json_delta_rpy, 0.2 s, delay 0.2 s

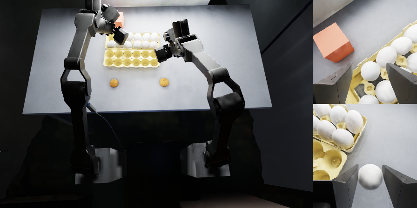R 500 -110 74, 56 21 -80, 35 -94 0, 32. L 607 136 93, 50 -37 -78, -67 -74 -8, 46. Camera -10 -16 841, 30 -2 -95, -5 -100 0

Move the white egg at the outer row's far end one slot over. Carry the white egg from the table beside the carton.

{"right": {"position": {"x": -0.2, "y": 0.5, "z": -8.0}, "grip": 0.33}, "left": {"grip": 0.55}}
